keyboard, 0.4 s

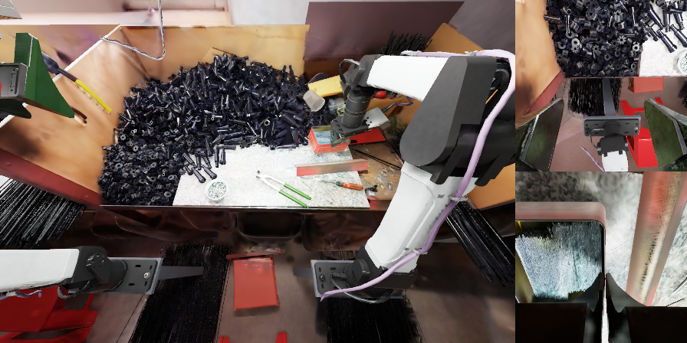R 276 444 385, 23 97 0, 10 -3 -99, 2. L -407 196 257, 3 89 46, 100 -2 -3, 87. Camera 505, -1 86 52, 100 1 0

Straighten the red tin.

R> f2 x2
